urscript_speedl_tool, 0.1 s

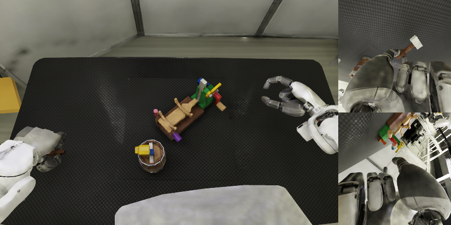R 303 640 367, -82 49 29, -32 2 -95, 30, tips -41 -78 199, -37 -113 198, -18 -77 99, 1 -78 93, 19 -85 82. L -322 668 184, -15 99 -2, -16 0 99, 14, tips -43 86 193, -43 109 194, -21 74 101, -1 77 95, 18 83 84. Camera 786, 0 91 42, 100 0 0

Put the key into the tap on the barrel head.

speedl(in_tool([0.000, 0.000, 0.000, 0.00, 0.00, 0.00]), a=5) # right
rq_move(168) # right
set_thumb([0.000, 0.000, 0.000]) # right
set_index([0.000, 0.000, 0.000]) # right
set_middle([0.000, 0.000, 0.000]) # right
set_ring([0.000, 0.000, 0.000]) # right
set_little([0.000, 0.000, 0.000]) # right
speedl(in_tool([0.018, -0.001, -0.006, -0.02, 0.02, -0.04]), a=5) # left
rq_move(255) # left
set_thumb([0.000, 0.000, 0.000]) # left
set_index([0.000, 0.000, 0.000]) # left
set_middle([0.000, 0.000, 0.000]) # left
set_ring([0.000, 0.000, 0.000]) # left
set_little([0.000, 0.000, 0.000]) # left
